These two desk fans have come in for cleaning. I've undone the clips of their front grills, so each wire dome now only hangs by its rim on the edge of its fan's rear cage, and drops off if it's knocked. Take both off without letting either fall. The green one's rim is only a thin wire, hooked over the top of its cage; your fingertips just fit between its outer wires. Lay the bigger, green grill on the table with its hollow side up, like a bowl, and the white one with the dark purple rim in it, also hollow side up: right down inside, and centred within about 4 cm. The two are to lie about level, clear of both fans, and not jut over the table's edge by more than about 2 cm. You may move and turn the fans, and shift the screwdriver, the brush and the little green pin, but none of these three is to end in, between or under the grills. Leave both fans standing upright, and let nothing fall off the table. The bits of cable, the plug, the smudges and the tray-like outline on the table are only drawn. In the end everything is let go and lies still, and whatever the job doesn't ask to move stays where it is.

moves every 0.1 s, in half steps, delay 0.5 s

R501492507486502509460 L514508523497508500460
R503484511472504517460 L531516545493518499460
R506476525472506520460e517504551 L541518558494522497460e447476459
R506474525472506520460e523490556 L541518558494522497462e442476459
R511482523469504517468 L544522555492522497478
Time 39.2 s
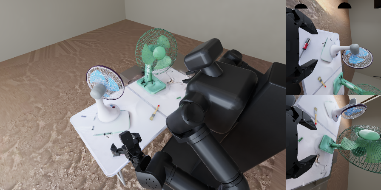C544 R583679482427558537546500589108e680629387 L470684349454560565582502557108e575638269

R510480524470504519478 L541518555492520497488
R507478524470506521489 L540516559494522497500
R506478523469506520500e512494545 L540514559496522499500
R506478523469506520500e512490548 L538516558493522499500
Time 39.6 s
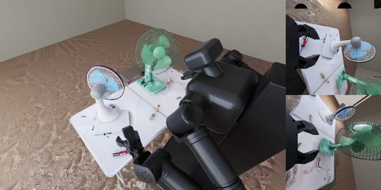C544 R583675483421554528547523585067e682632394 L475687357461563567588504547067e568636264

R507482521468504519500 L540516559493522499500e414516496
R509484520468504519500 L538514561494522500500e410516503
R506480523469506520500 L540516556494522497500
R507480521469506520500 L540516556494522497500
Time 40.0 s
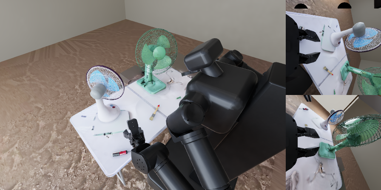C544 R584671486414547519544549575041e684632403 L484691368473568568594505533051e555637261

R506482520469504520500 L537516556494520500500
R504482518466504520500 L538516558494520500500
R504482518466504520500 L538516558494522497500
R504484518466506520500 L536516558493522499500
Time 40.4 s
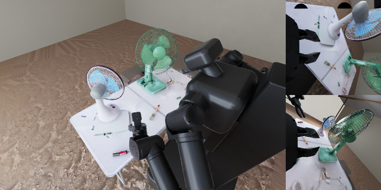C544 R585667490408538511537572559041e685631412 L491695379484572568598505518051e539641261

R506486517466506520500 L533516558493522499500
R507488516466504520500 L537516559494522500500e425526570
R507486516468504519500 L536516558494520500500e434522572
R504486516468504519500 L537518554493522499500
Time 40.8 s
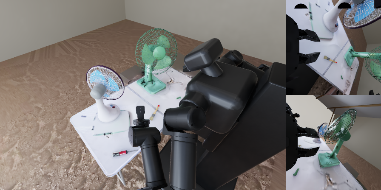C544 R586663493404527507527587542041e686630418 L499698389493575566600504506050e524646266

R504488516466504520500 L534518554493520499500
R506488514466504520500 L531520551494518500500
R507488516465504519500 L531522548494518500500
R506486514465504519500 L528528539493518501500
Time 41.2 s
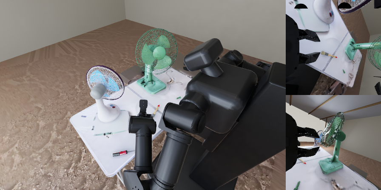C544 R587658497401511506512598516041e686628425 L507703401505578562599503489050e508653281

R506488514468504519500 L527528535493518501500
R503490514468504519500 L526532531493516501500
R501488516468504519500 L523534528493514501500
R500498506480500509500e497494514 L514520517497508500500e486496528
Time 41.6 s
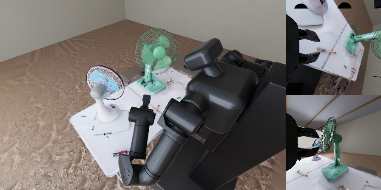C544 R588653500400497508496600492041e686625431 L514707411514581557597501475050e499658296

R483498506487500504500 L513522516499508501500
R484494507493502504500e497504506 L504516510e492498517
R475492503493500504500 L513520513496506501500
R483492506493500504500 L509514511
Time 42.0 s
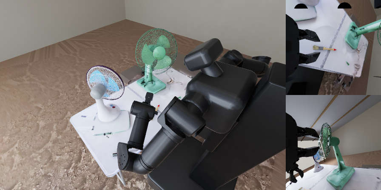C544 R588649504402485514481593469041e686622436 L519713418519584551593500464050e494659307

R487496499e497502506 L507508504e494498511
R484500501 L501508504497504500500
R477494506 L501512507
R475492503 L504512510499504501500
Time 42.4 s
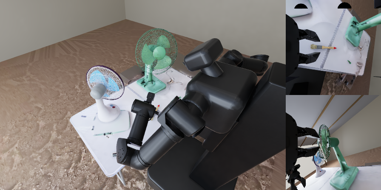C544 R586648505403482516477590462041e685622438 L522717420521585549592500460050e492659311

R477494500 L507508507
R482496501 L504506507
R489496500e499504501 L501504504e497498506
R492496500 L503502503500502500500
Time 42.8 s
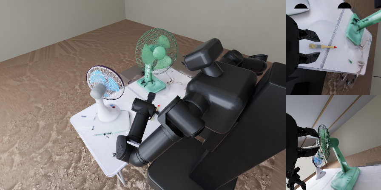C544 R583647507403481517476588459041e685622439 L523719422522586546590500457050e491659315

R490496501 L501504504
R489496503 L500506503499502501500
R487496501 L503506503
R487496501 L504504504
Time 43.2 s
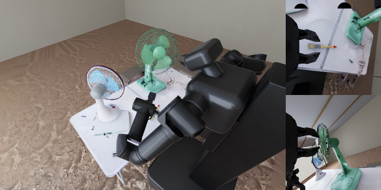C544 R579646507403481516476588459041e684622440 L524721423523586546590500456050e490659317

R492498500 L501502501
R496498499
hold
hold
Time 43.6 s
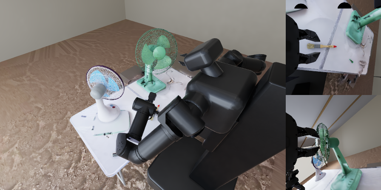C544 R578646507403481517476588459041e684622441 L525722424523586545589500455050e490658318

hold
hold
R497500503 L500504503
R494500503 L500510506500502500500
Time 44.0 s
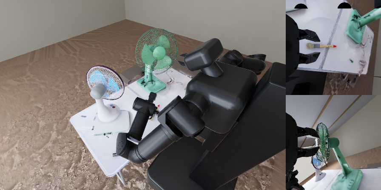C544 R576645507403481516476588459041e684622441 L525722424523586545589500455050e490659318

R494500503 L501512507
R494500503 L503510506
R493498501 L503508506
R493498501 L503508506
R493498501 L503510506
R493498501 L503510506
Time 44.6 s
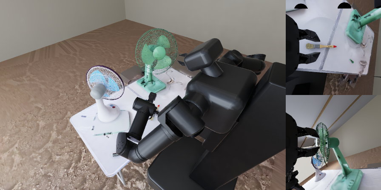C544 R576646508403481517476588459041e683622442 L525723425523587545589500454050e490659319

R493498501 L503510506
R493500501 L503510506
R493500501500498503500 L504510507
R493498501 L503508506
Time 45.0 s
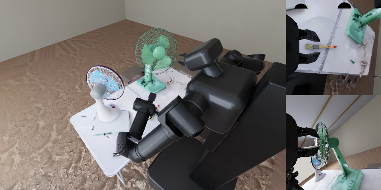C544 R575645508403481517476588459041e683623442 L525725425523587545589500454050e490659320

R494500503 L503508506
R496500501 L503510506
Re500502500 L504506504e499500504
R496500501 L503506503
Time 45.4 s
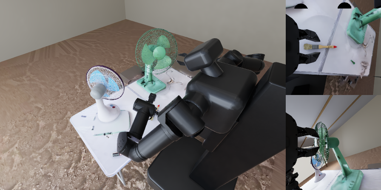C544 R574645508403481517476588459040e683623443 L525727426523587545589500454050e491659320

R494498500 L500508506
R494498500 L501510507
R494498500 L503508506
R492498503 L503504503
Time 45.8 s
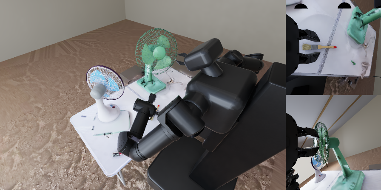C544 R573645509403480516475588459040e682623444 L525729428523587545589500454050e491660321

R487498501
R492498500
R492496500
R489496500
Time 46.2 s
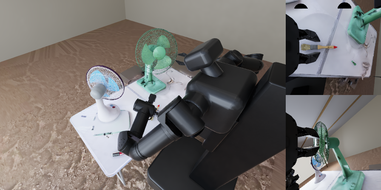C544 R572645509403480516475588459040e682623444 L525731428523587544589500454050e491660322

R500500500
R500500500
hold
hold
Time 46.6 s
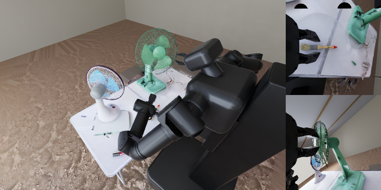C544 R570645509403480516475588459040e682623445 L525731429523587545589500454050e491660322

hold
hold
L500500500500500500460
R497498503 L500502500500500500460
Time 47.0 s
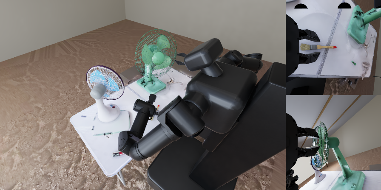C544 R570645509403480516475588458040e681623445 L525731429523586545589500454050e491660322

R497498503 L500502500500500500460
R497498503 L501500499500500500476
R499498501500502500461 L501500499499500501478
R499498501500502500461 L501500499497500500478
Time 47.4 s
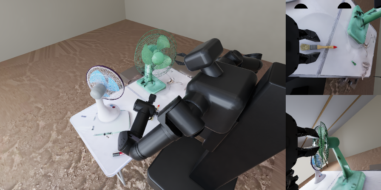C544 R570645509403480516475588458040e681623446 L525731429523586545589500454050e491660322

R500498500500500500471 L500500497499500499478
R501500499500500500476
R501498499500500500476 L496502499
R501498499499500501476
